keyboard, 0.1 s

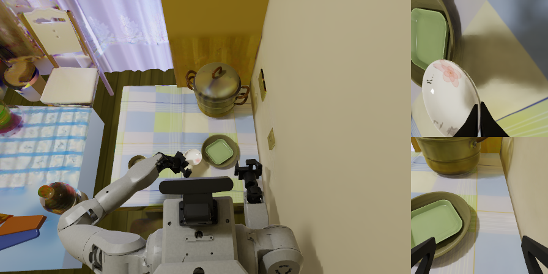R 194 1217 468, -5 38 92, 100 0 5, 89. L -119 1287 488, 53 81 25, -54 55 -64, 3. Camera 1377, -1 89 45, 100 1 0

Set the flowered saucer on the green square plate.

R> x1 L> d11 f3 w7 e1 x3
